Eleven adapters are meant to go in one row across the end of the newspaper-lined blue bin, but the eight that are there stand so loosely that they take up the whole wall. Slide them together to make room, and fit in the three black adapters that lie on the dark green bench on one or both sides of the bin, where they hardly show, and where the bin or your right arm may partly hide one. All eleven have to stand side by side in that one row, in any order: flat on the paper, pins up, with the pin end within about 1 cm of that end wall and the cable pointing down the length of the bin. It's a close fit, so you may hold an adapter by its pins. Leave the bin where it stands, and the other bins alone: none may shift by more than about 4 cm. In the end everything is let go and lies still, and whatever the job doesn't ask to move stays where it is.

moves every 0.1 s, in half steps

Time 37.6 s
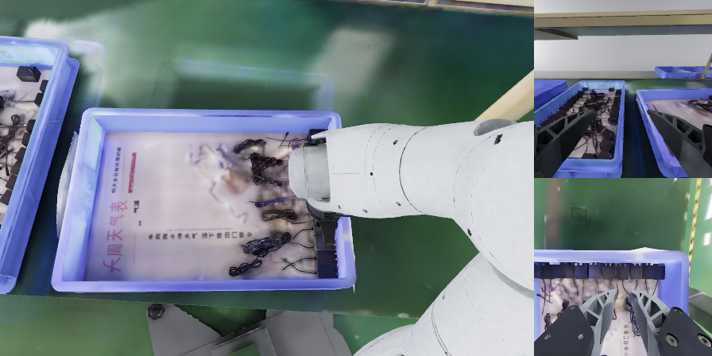C570 R536682297517599500501500400024e550549267 L369652262500525597600502499079e431675169

hold
hold
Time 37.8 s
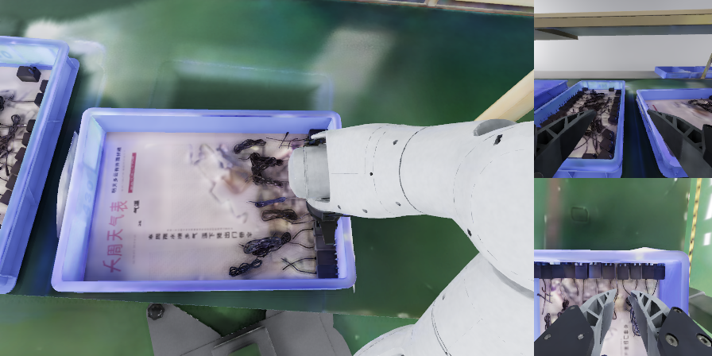C570 R536682297517599500501500400024e550549267 L369652262500525597600502499079e431675169

hold
hold
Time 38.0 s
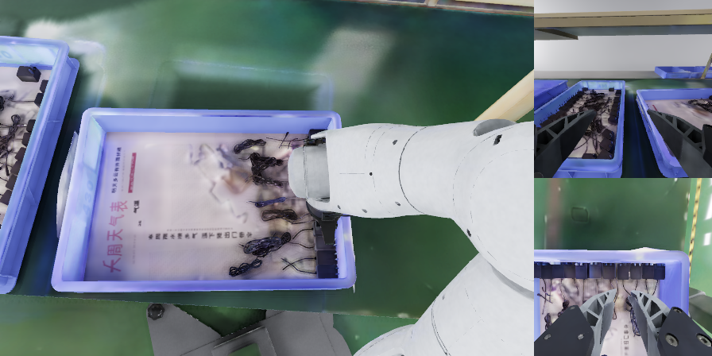C570 R536682297517599500501500400024e550549267 L369652262500525597600502499079e431675169

hold
hold
